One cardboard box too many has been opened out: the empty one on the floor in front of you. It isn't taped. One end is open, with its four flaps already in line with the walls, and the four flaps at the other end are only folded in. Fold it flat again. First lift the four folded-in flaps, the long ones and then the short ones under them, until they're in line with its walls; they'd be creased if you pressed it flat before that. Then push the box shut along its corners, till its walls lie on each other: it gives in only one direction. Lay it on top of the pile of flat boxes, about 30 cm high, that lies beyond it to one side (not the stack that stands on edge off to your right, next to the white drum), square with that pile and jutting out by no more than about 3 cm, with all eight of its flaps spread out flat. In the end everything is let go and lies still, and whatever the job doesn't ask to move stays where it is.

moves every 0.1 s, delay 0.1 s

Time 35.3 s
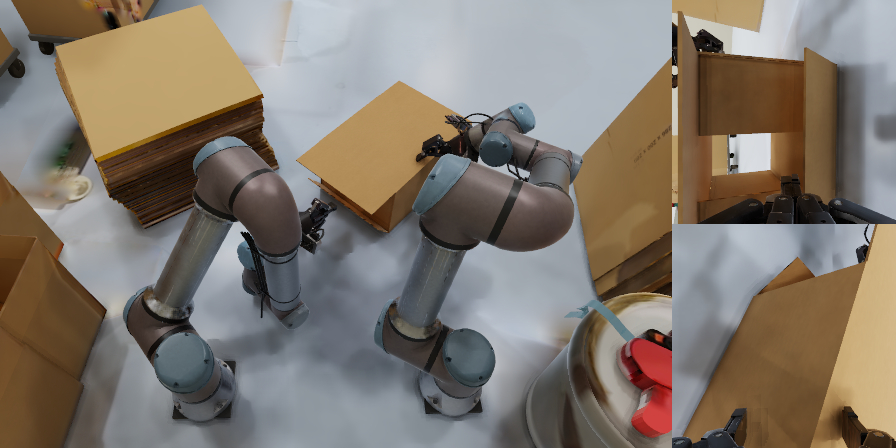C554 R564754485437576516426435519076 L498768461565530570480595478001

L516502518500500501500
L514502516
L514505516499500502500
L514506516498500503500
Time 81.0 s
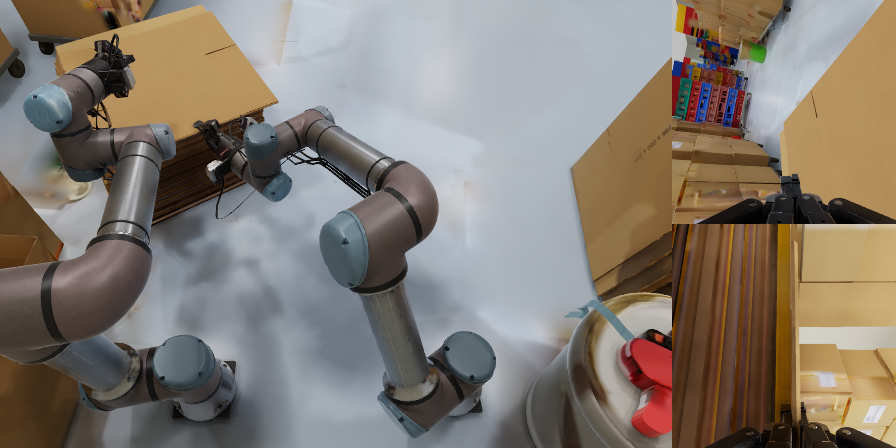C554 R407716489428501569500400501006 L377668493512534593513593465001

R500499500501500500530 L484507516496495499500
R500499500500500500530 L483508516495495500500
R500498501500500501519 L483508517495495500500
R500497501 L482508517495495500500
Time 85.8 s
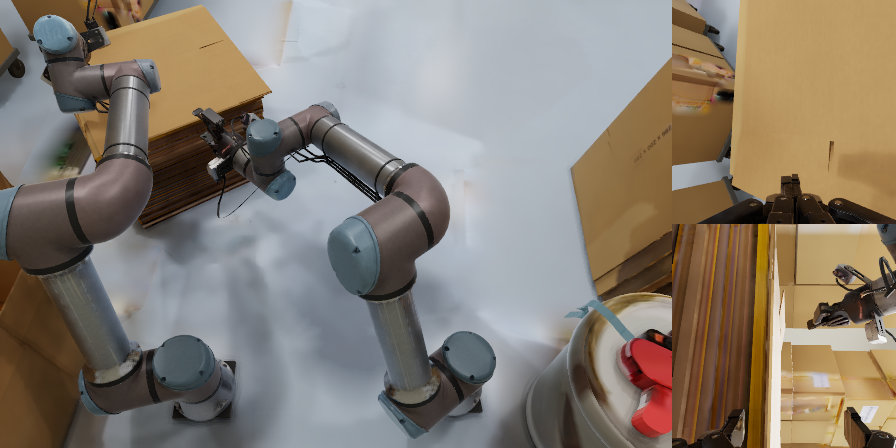C554 R410708485428501569500400500083 L328696527469570564539571442001

R502479495 L486511505496496501500
R502481496 L487510504496496501500
R502483496 L488509503497497501500
R502484497 L489508503497497500500
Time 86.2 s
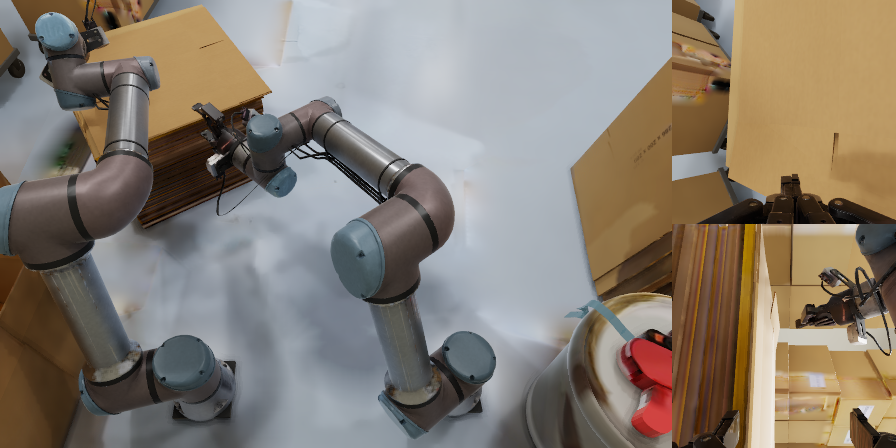C554 R411703483428500569500400500087 L325698528466571561540570441001

R502486497 L490507502497497500500
R501487498 L491507502498497500500
R501488498 L492506502498498500500
R501489498 L493506502498498501500
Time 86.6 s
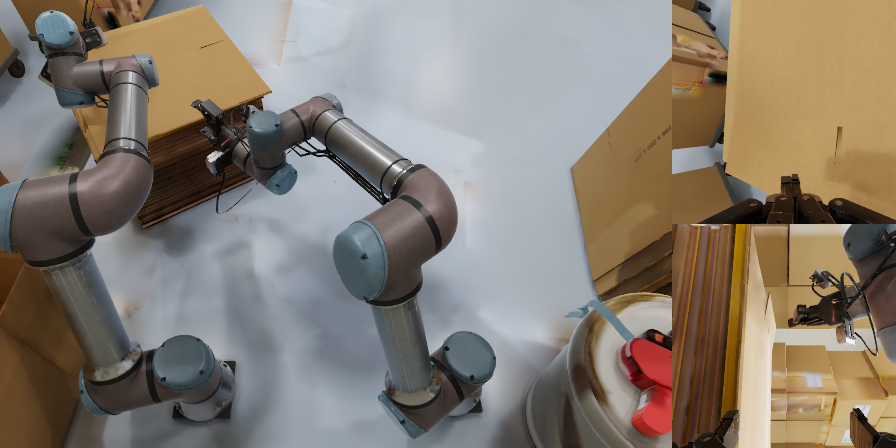C554 R411700483428500569500400500087 L323700528464573559542569440001

R501490498 L493506502
R501491498 L494505501
R501492499 L494505501498498500500
R501492499 L495504501
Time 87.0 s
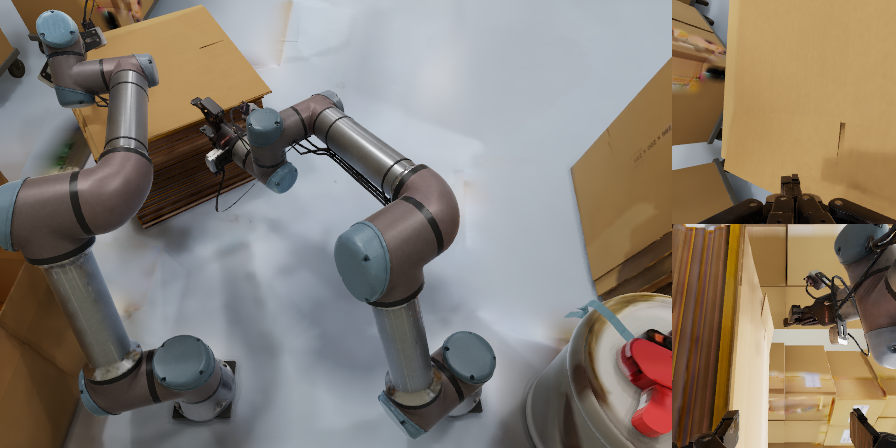C554 R412698482428500569500400500087 L321701529463573557542568440001

R500493499 L495504501
R500493499 L496504501
R500494499 L496504501
R500494500 L496504501499499500500
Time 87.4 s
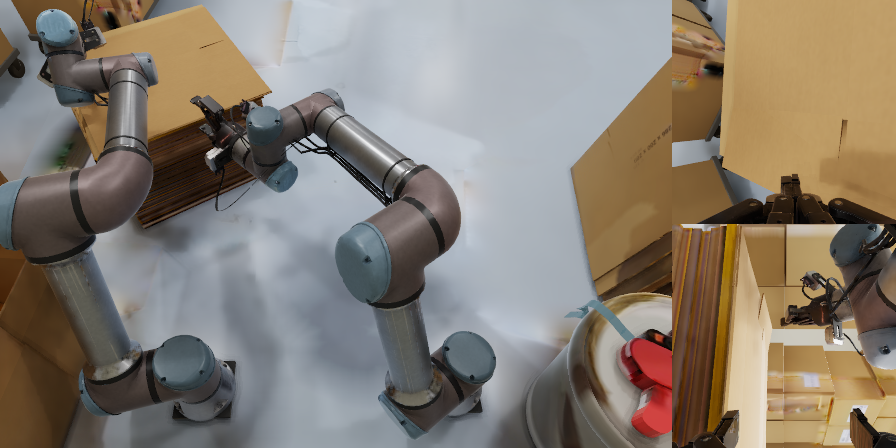C554 R412696482428500569500400500087 L320701529463574556543568440001

R500495500 L496503501
R500495500 L496503501
R500495500 L496503501
R501495499 L497503501499499501500
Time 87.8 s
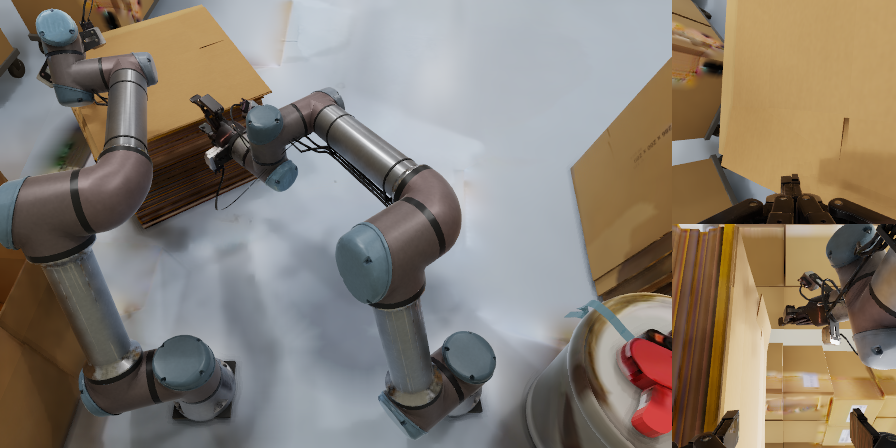C554 R412695481428500569500400500087 L319702529462574556543567440001

R501495499 L497503501
R501495499 L497503501
R500495500 L497503501499499500500
R500495500 L498503501
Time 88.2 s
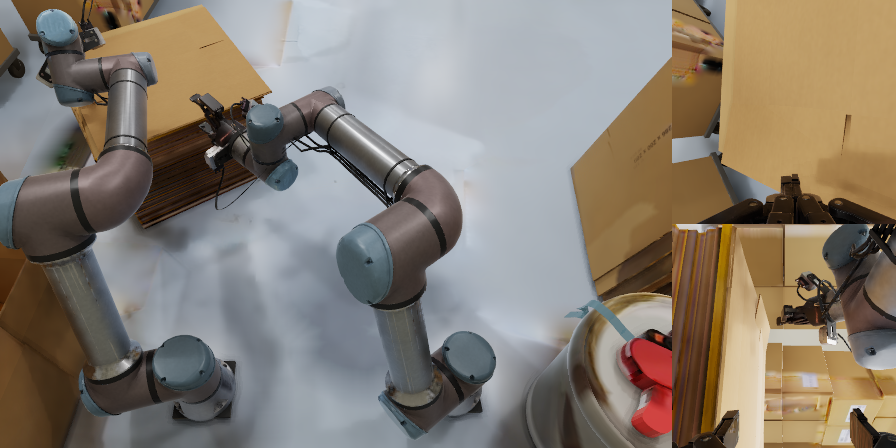C554 R412694481428500569500400500087 L318702529461574555543567440001

R500496500 L498503501
R500497500 L499503500
R500498500 L499502500
hold
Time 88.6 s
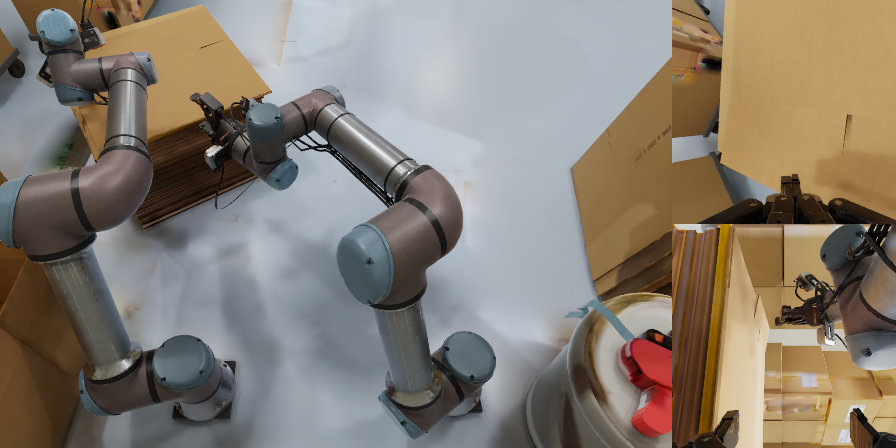C554 R412694481428500569500400500087 L318703529461574554543567440001

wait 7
L500502500
L500505500
L500507500
L500509500
L500509500
